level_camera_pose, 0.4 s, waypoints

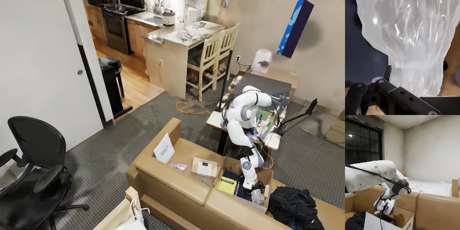R 687 1562 796, 42 89 -18, 91 -40 11, 88. Camera 1680, 0 66 75, 100 0 0
R672890449542589482591460511088

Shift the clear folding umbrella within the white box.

R673898447540590482591461513088
